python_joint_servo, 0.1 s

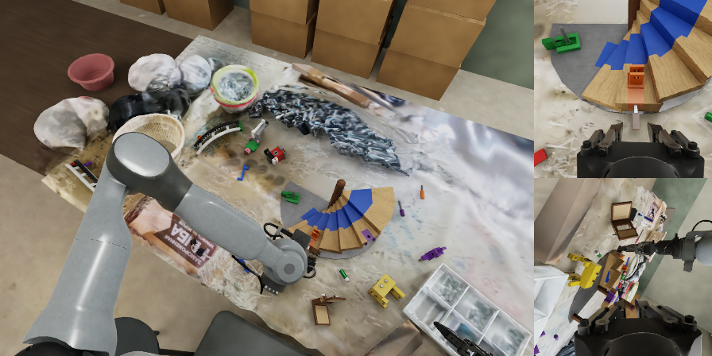R joints 27 -6 -92 84 -82 28 68, 389 -345 168, 39 89 -24, -38 39 84, 16. L joints 147 69 -90 -108 -145 -5 -62, 456 -6 34, 46 -7 -89, -10 -99 2, 37. Camera 135 -39 949, 47 23 -85, 44 -90 0
right.servo_j([0.478, -0.100, -1.609, 1.467, -1.436, 0.486, 1.192])
right.gripper.move(0.016)
left.servo_j([2.572, 1.200, -1.566, -1.885, -2.536, -0.086, -1.087])
left.gripper.move(0.037)

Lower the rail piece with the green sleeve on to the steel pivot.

right.gripper.move(0.017)
left.servo_j([2.526, 1.176, -1.589, -1.950, -2.562, -0.091, -1.127])
left.gripper.move(0.038)
